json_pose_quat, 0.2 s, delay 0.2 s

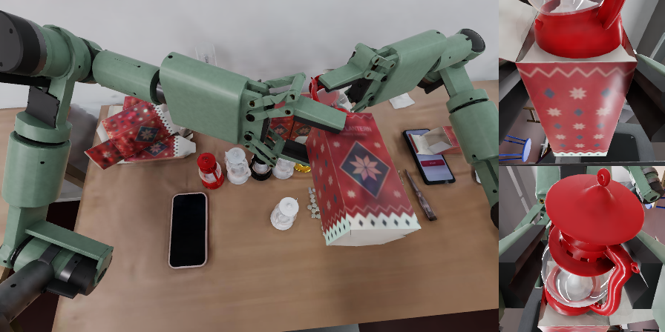R 415 -2 307, -45 89 10, -11 5 -99, 44. L 339 14 321, -39 -92 -3, 10 -8 99, 56. Camera 201 106 551, 43 -2 -90, -3 -100 0
{"right": {"position": [0.415, -0.002, 0.307], "rotation": [0.714, -0.659, -0.131, 0.196], "gripper": 0.044}, "left": {"position": [0.339, 0.014, 0.321], "rotation": [0.672, 0.711, -0.101, -0.180], "gripper": 0.056}}

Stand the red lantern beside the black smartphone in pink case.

{"right": {"position": [0.444, -0.006, 0.349], "rotation": [0.632, -0.703, -0.325, -0.028], "gripper": 0.039}, "left": {"position": [0.354, 0.016, 0.302], "rotation": [0.616, 0.722, -0.314, 0.038], "gripper": 0.045}}
